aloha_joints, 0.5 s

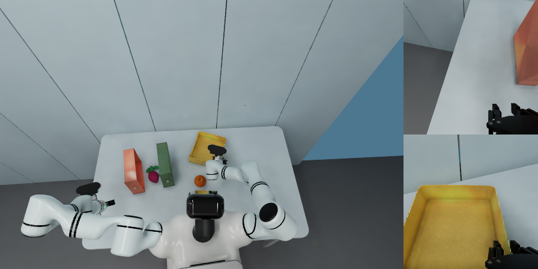R joints 66 116 -157 -48 24 62 106, 473 -142 53, 57 -23 -79, -37 -93 0, 23. L joints -14 -28 164 115 -21 -15 -97, 220 458 156, 33 7 -94, 24 -97 1, 29. Camera -153 10 1371, 52 -3 -85, -8 -100 -1
[-0.240, -0.481, 2.862, 1.999, -0.361, -0.262, -1.696, 0.47, 1.155, 2.016, -2.739, -0.838, 0.421, 1.076, 1.847, 0.37]

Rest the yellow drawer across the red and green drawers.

[-0.240, -0.481, 2.862, 1.999, -0.361, -0.262, -1.696, 0.49, 1.147, 2.032, -2.739, -0.804, 0.415, 1.050, 1.848, 0.00]
